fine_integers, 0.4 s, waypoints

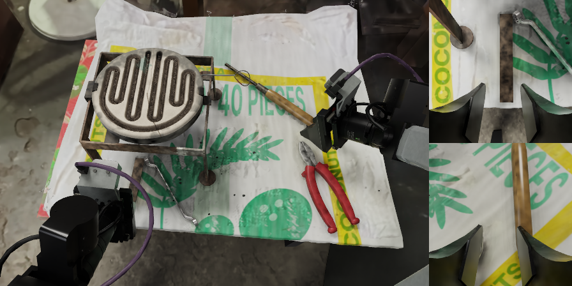R 410 -231 49, 59 62 -51, 71 -70 -3, 43. L 232 180 52, 81 -10 -58, -12 -99 0, 45. Camera 73 8 646, 44 -3 -90, -2 -100 2
40970,-23150,4924,-22431,-9141,-12610,4311,23174,17971,5159,27412,-1629,14085,4486

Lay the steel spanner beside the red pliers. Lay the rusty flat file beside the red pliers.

35770,-16524,5956,-23859,-7952,-12653,4392,23174,17970,5160,27412,-1628,14085,4374
